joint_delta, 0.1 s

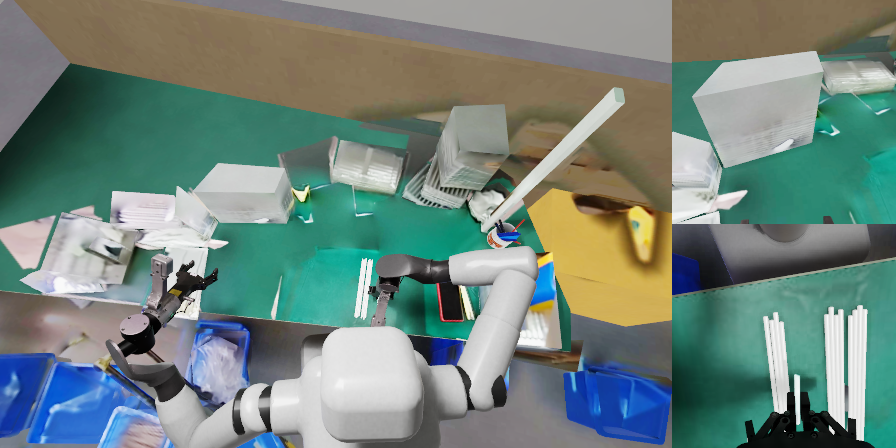R joints 88 37 -121 -113 -7 6 58, 275 -111 38, -6 4 -100, 33 94 2, 5. L joints 22 40 -55 -119 -10 57 -72, 364 423 285, 75 -32 -58, -40 -92 0, 71. Camera 65 42 1227, 39 -2 -92, -10 -100 -2

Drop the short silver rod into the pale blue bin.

R509582501489534452486495
